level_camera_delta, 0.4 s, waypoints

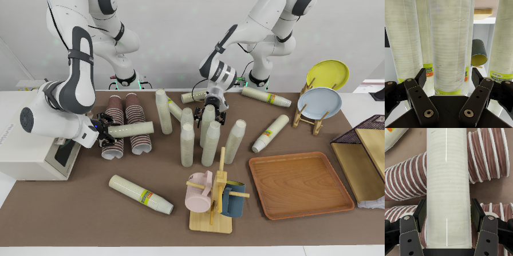R -312 697 484, 42 79 44, 15 42 -89, 61. L 80 668 491, -21 0 -98, 98 0 -21, 77. Camera 797, 2 81 59, 100 -2 0

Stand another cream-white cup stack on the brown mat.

R500485500499498498448 L510490550500500500499
